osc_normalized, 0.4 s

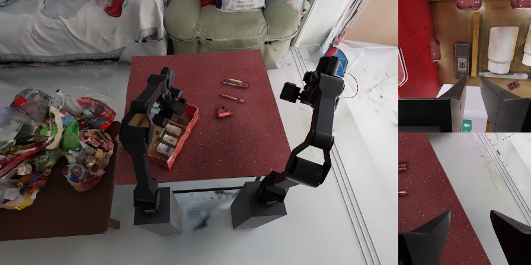R 308 -386 221, 45 -23 -86, -45 -89 1, 50. L 382 149 75, 9 -4 -99, -88 47 -10, 17. Camera -174 43 879, 49 -2 -87, -6 -100 -1

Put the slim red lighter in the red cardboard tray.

[0.000, 0.000, 0.000, 0.000, 0.000, 0.000, -0.18, 0.025, -0.500, 0.301, -0.166, 0.055, 0.443, 0.21]
